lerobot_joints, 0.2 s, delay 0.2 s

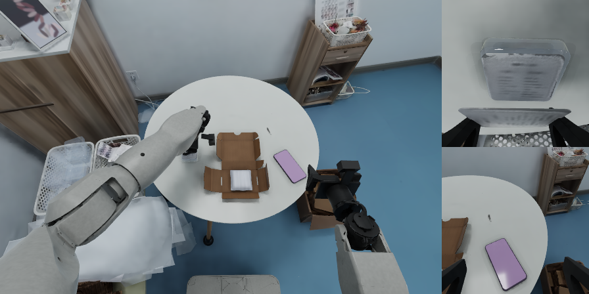R joints 30 -3 -4 125 -4 -26 0, 450 -256 234, 93 -3 -36, -3 -100 0, 89. L joints 42 24 -61 -60 -55 37 83, 642 210 54, 1 35 -94, -100 -4 -2, 62. Torso joints -135. Base. Camera 165 60 834, 52 0 -85, -1 -100 0
{"right_j1.pos": 30.2, "right_j2.pos": -2.7, "right_j3.pos": -3.6, "right_j4.pos": 125.5, "right_j5.pos": -4.0, "right_j6.pos": -26.3, "right_j7.pos": -0.5, "right_grip.pos": 99, "left_j1.pos": 42.2, "left_j2.pos": 23.9, "left_j3.pos": -61.0, "left_j4.pos": -60.3, "left_j5.pos": -54.5, "left_j6.pos": 36.6, "left_j7.pos": 83.2, "left_grip.pos": 69, "t1.pos": -135.0, "forward.pos": 0.0, "left.pos": 0.0, "turn_left.pos": 0.0}

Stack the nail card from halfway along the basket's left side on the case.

{"right_j1.pos": 30.2, "right_j2.pos": -2.7, "right_j3.pos": -3.6, "right_j4.pos": 125.5, "right_j5.pos": -4.0, "right_j6.pos": -26.3, "right_j7.pos": -0.5, "right_grip.pos": 99, "left_j1.pos": 41.7, "left_j2.pos": 22.8, "left_j3.pos": -61.0, "left_j4.pos": -58.2, "left_j5.pos": -54.5, "left_j6.pos": 36.2, "left_j7.pos": 81.6, "left_grip.pos": 23, "t1.pos": -135.0, "forward.pos": 0.0, "left.pos": 0.0, "turn_left.pos": 0.0}
